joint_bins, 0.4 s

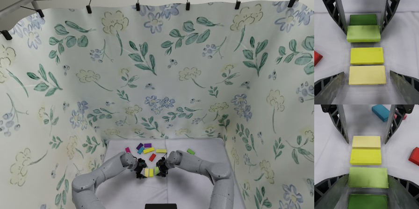R joints -19 -63 -20 -73 49 15 33, 414 34 28, 0 58 -82, 100 -1 0, 59. L joints 24 -44 12 -77 -34 10 -44, 410 119 15, 0 -50 -86, -100 0 0, 78. Camera -40 -7 1254, 68 2 -73, 0 -100 -3

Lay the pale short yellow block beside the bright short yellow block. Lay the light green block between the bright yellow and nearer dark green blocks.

125 126 127 133 127 125 128 61 128 128 128 128 128 128 128 254
